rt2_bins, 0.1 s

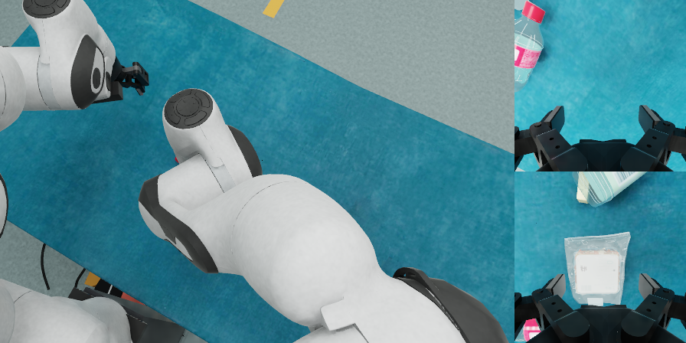R 358 157 103, 0 -3 -100, -100 2 0, 85. L 445 420 133, 9 1 -100, -53 85 -5, 85. Camera 127 -49 1023, 30 14 -94, 43 -91 0

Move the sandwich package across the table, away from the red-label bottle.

0 128 128 127 128 128 128 0 128 129 128 128 127 129 0
